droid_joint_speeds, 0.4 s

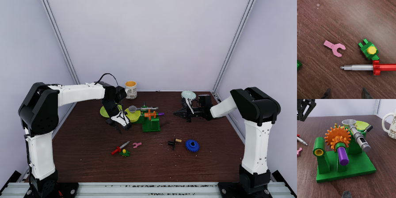R joints 12 118 55 30 -68 -31, 384 -163 97, 12 97 -21, 99 -13 -1, 0. L joints -35 111 88 -68 27 102, 251 132 109, -28 -36 -89, -70 71 -6, 35. Camera -171 6 665, 77 -1 -63, 0 -100 1

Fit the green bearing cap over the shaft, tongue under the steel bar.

[0.00, 0.00, 0.00, 0.00, 0.00, 0.00, 1.00, -0.03, -0.05, -0.18, 0.03, 0.02, 0.10, 0.62]
